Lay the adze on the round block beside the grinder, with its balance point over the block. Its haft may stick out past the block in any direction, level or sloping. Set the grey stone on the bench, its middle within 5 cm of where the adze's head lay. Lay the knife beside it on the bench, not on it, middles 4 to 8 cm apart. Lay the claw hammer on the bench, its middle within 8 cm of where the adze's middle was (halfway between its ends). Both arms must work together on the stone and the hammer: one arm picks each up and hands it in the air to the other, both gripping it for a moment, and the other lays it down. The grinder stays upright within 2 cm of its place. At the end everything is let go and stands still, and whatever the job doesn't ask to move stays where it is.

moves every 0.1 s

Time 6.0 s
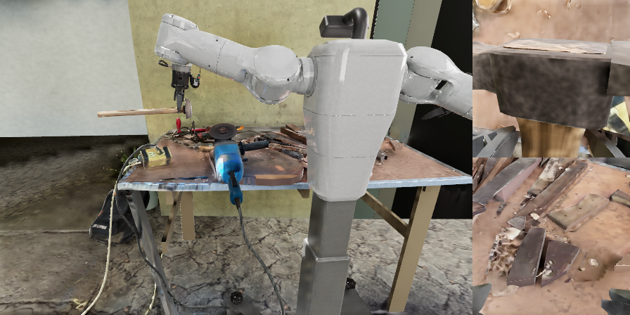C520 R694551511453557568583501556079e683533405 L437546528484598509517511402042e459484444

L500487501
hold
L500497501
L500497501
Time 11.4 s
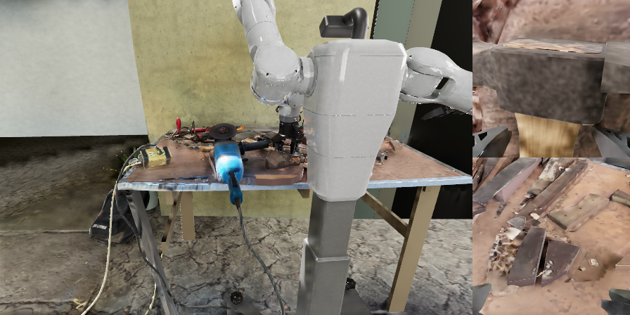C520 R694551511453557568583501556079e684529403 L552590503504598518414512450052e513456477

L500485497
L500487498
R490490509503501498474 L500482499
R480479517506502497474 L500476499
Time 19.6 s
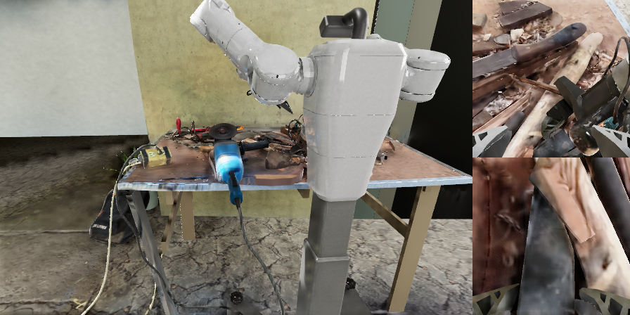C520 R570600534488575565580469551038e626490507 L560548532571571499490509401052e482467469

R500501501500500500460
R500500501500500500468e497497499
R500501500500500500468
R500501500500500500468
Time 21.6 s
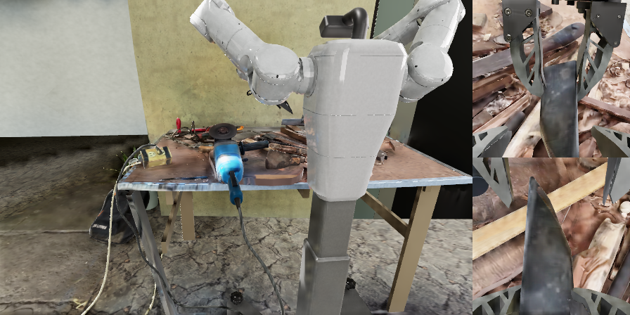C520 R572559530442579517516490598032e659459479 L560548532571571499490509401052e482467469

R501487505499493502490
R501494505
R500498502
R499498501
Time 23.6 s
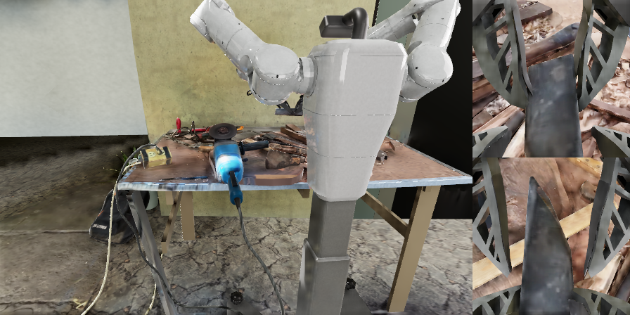C520 R565548532439578513510492599032e655456479 L560548532571571499490509401052e482467469

L500500500500500500460
L500500500500500500460
L500500500500500500462
L500500500500500500468
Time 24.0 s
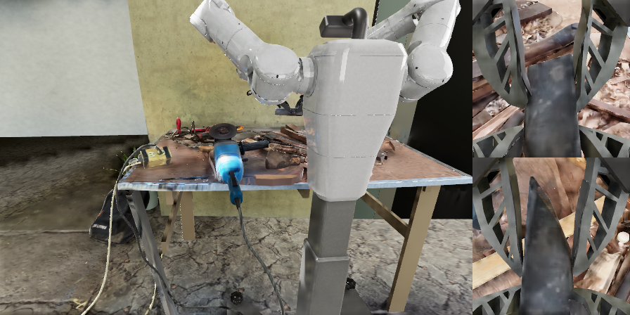C520 R565548532439578513511492599032e655456479 L560548532571571499490509401032e482467469

L500500500500500500468
L500500500500500500468
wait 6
R500500499500500500519
R500500499500500500519
R500500499500500500515
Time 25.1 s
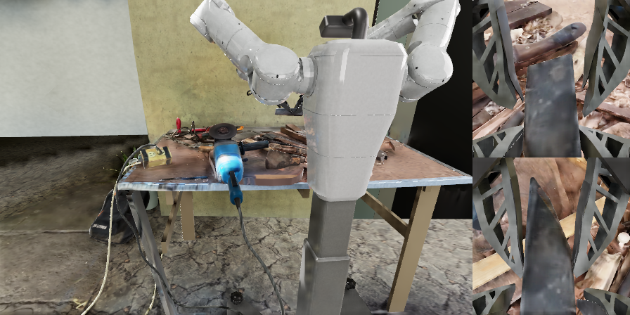C520 R565548532439578513511492599048e655456479 L560548532571571499490509401032e482467469

hold
hold
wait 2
R509483499
R518466497
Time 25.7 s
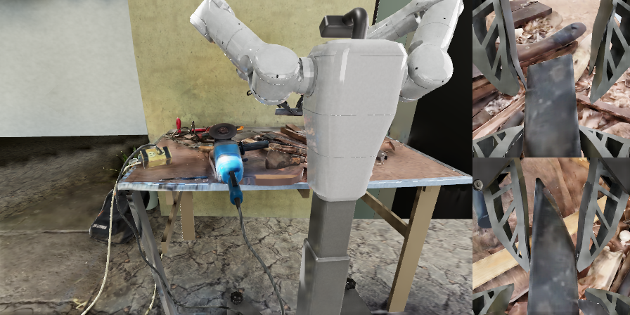C520 R567544531440579512510493599049e656455476 L560548532571571499490509401032e482467469

R516451500
R512445500
R506464502
R501486503
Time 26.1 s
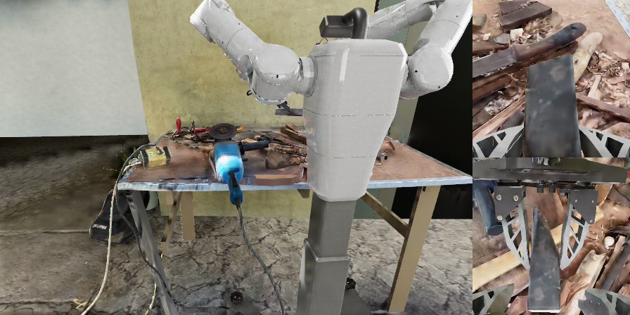C520 R571528530440579513510491599049e660452467 L560548532571571499490509401032e482467469

hold
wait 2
L496499504501498500490e498500498
L486497513502492500490e495498493
L470495526504485500490e490497485
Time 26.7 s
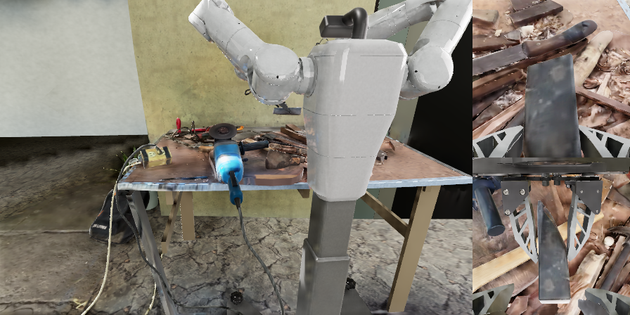C520 R571528530440579513511491599049e661452467 L556548536571570506497511401032e480466467

L453493536507478500490e485497478
L436491543509471500490e481497471
L420489543509466499490e479499465
L406489540509463499490e478503462
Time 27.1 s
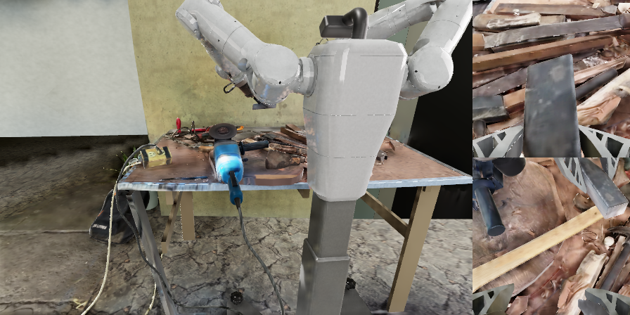C520 R571528530440579513511492599049e661452467 L528544554560567545540524411032e473466455

L393491532509461499490e477507459
L387496519509460498490e477512457
L385505505507459496490e477518457
L390516491504460495490e479524460
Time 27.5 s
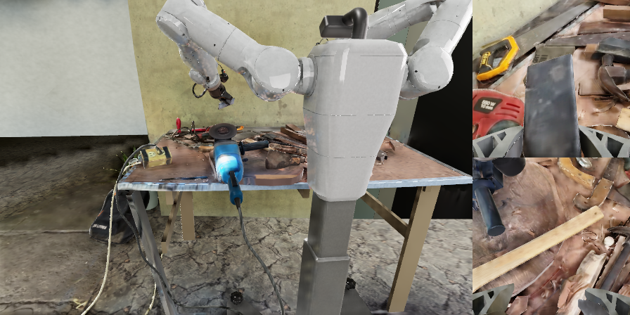C520 R571528530439579513511492599049e661452467 L486543562529559576579530447032e464471440

L400527480502462495490e481528464
L415536472500465495490e484532469
L433545466497469495490e486534475
L452550465496474495490e489534481
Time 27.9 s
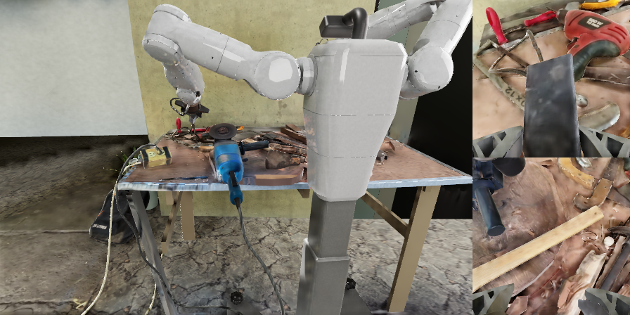C520 R571528530439579513511491599049e661452467 L446560549486559580597524499032e457485427

L470551467495478495490e491533487
L483549471493482496490e493531492
L494543476493487497490e495527496
L500534482495491497490e497522498
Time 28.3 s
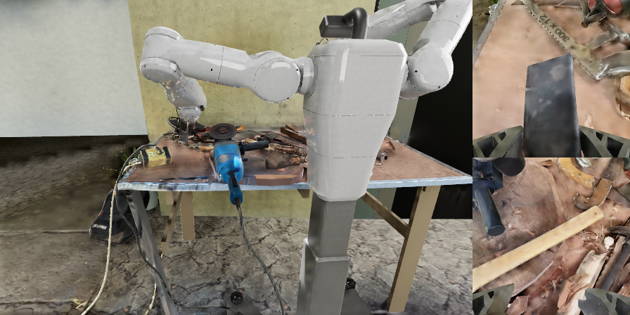C520 R571528530439579513511491599049e661452467 L439579537470567568595521521032e454496423

L503525487496494498490e498516499
L503515493497497499490e499510500
L503506498e500504500
hold
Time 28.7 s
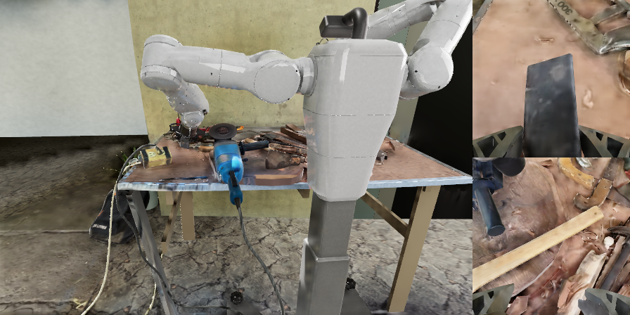C520 R571528530439579513511491599049e661452467 L439584535468569565595520525032e454501423

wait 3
L501506500
L501512500
L500516499
L499513499
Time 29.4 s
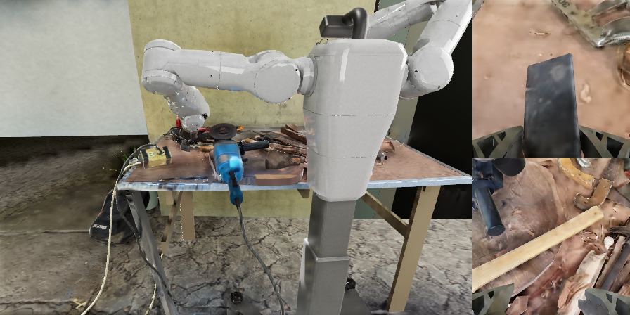C520 R571528530439579513511491599049e661452467 L440588535469569565595520524032e453503424

L499512499
L499514500
L499516499
L499514499
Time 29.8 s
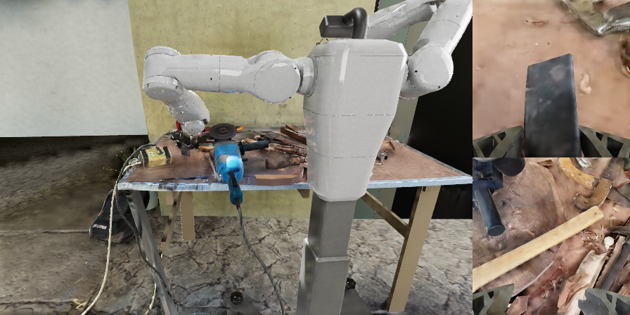C520 R571528530439579513511491599049e661452467 L440594535468569565595520525032e453507425

L499512499
L500512499
L500509499
L500507499
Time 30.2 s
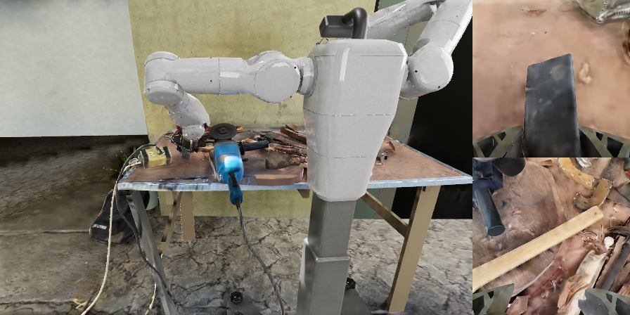C520 R571528530439579513511491599049e661452467 L440597535468569565595520525032e453510425

L500503500500500500522
L500502499500500500522
L500501499500500500518
hold
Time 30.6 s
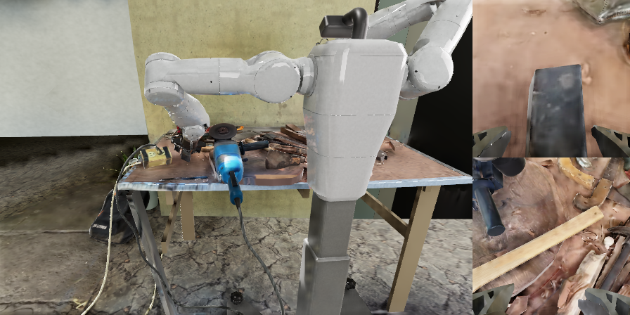C520 R571528530439579513511491599049e661452467 L440598535468569565595520525053e453510425

L500502499
L500502499
hold
L502489499
L504477500
L502460503
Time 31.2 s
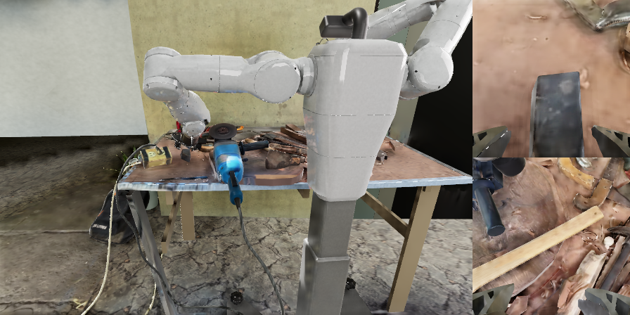C520 R571528530439579513511491599049e661452467 L440592534469570564595520525053e454505424

L501452503
L500444503
L501441503
L500463503
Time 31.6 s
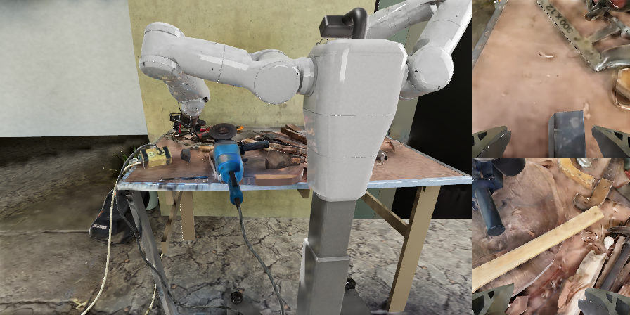C520 R571528530439579513511491599049e661452467 L440572535468570564595520525053e455494421

L500487503
hold
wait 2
L498500499500501501500e501497500
L491502495500503505500e503489500
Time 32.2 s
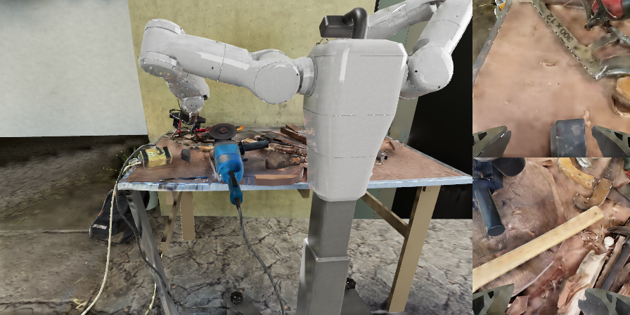C520 R571528530439579513511491599049e661452467 L440570535468568566595522524053e456491421

L483504489499507510500e506478501
L481507482497512514500e509468504
L483510478494517517500e513461511
L493516473489524518500e517458520
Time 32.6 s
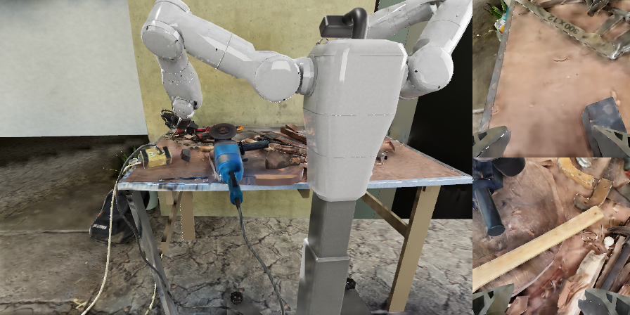C520 R571528530439579513511491599049e661452467 L434572529469564570591542501053e460478424

L507522468484532516500e521457529
L520530459479537513500e525459539
L529535447474539509500e528465547
L534538433469540505500e530474551
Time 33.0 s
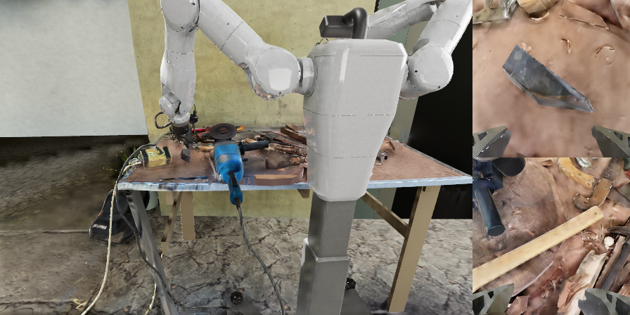C520 R571528530439579513511491599049e661452467 L445583511496582558565546440053e471462439

L533533424467538502500e530483552
L527525420467533500500e529491549
L520515425470528498500e525497543
L513507440476520497500e520501533
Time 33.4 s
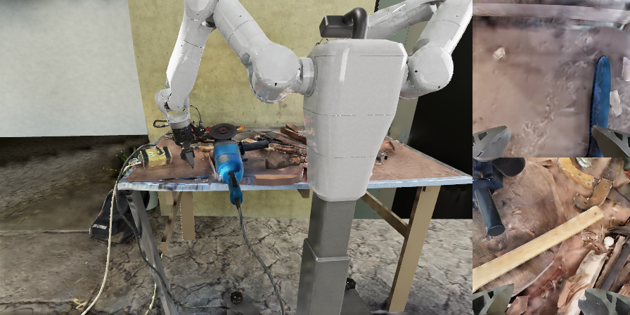C520 R571528530439579513511491599049e661452467 L456592483515597518531513406053e481458457

L505502464485511499500e512502520
L501500486494504500500e505501508
L500500497
hold
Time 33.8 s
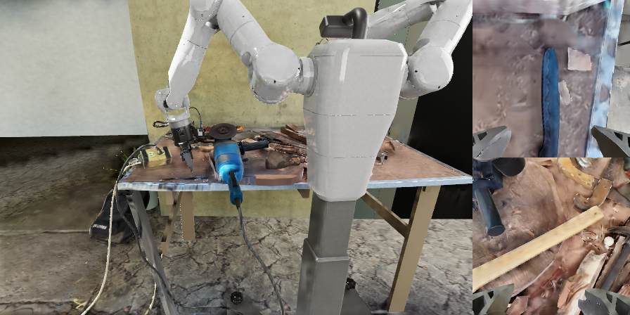C520 R571528530439579513511491599049e661452467 L457592474517598504522500402053e484459461

hold
hold
L498501500500501500476
L497502500500501500476
L497503500500501500488
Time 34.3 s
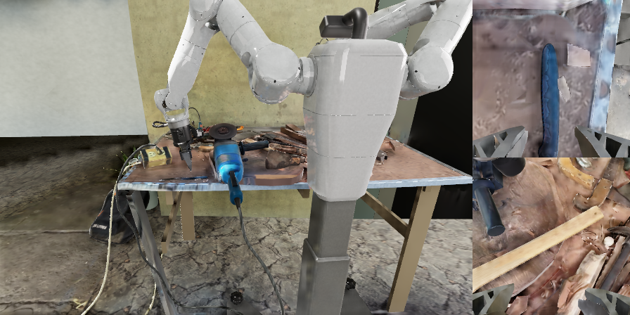C520 R571528530439579513511491599049e661452467 L456593474517599503521500402030e483459462

L497503500
L498503501
L499504501
L500505501
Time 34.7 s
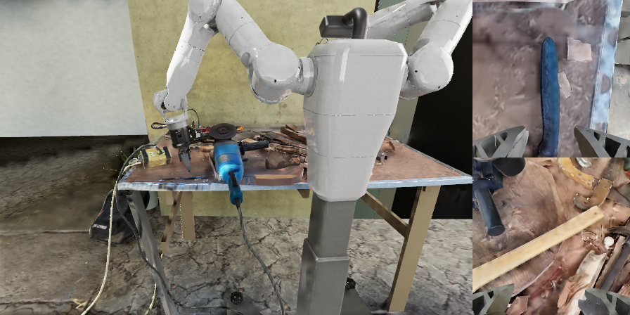C520 R571528530439579513511491599049e661452467 L456594474517598503520500402030e482460462

L500505501
L500504501
L500504501
L500505501
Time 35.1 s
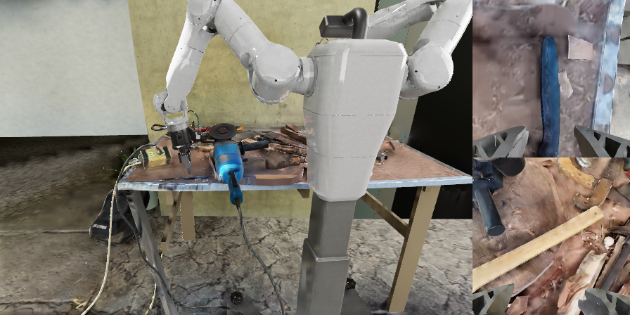C520 R571528530439579513511491599049e661452467 L455596474517598503520500402030e481461462

L501505501
L501505501
L500505501
L500505501
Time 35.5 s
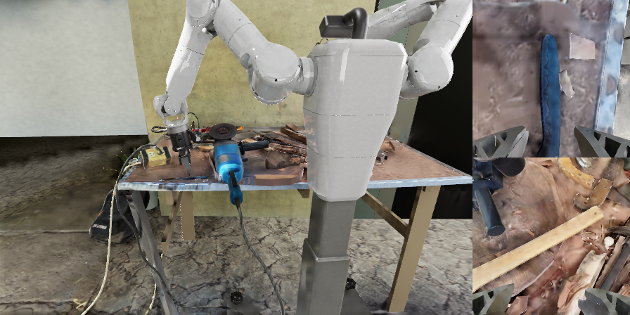C520 R571528530439579513511491599049e661452467 L456597474517598503520500402030e481462463

L500505501
L500505501
L500505501
L500504501
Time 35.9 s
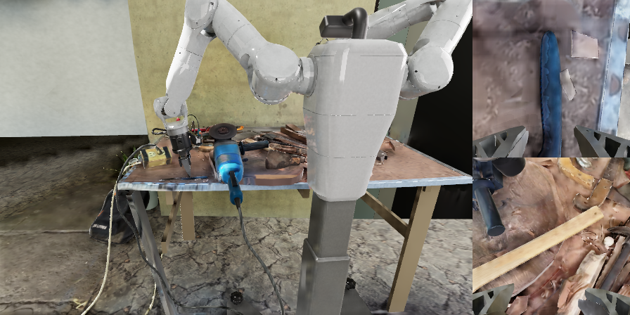C520 R571528530439579513511491599049e661452467 L455599474517598503520500402030e479464463

L500503500
L500503501
L500503501
L501502501
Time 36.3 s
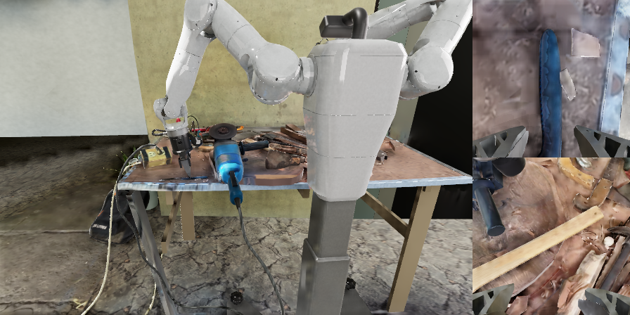C520 R571528530439579513511491599049e661452467 L455600474517598503520500402030e479464463

L500502501
L501502501
L501502501
L500502501
